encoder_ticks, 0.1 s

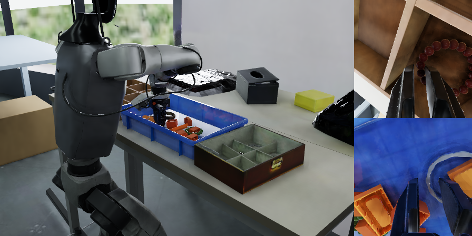R joints -96 -18 99 7 3 7 65, 232 28 17, -1 -2 -100, 24 97 -2, 21. L joints -63 81 -98 54 -37 -17 -39, 291 429 34, 41 12 -91, -82 -40 -42, 10. Camera -386 -800 454, 59 71 -37, 77 -64 0
950,1841,3179,2123,2080,2125,2793,21,1331,2972,931,2660,1630,1857,1609,10

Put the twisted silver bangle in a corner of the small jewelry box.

953,1846,3186,2121,2076,2132,2787,0,1347,2969,926,2681,1624,1850,1614,0
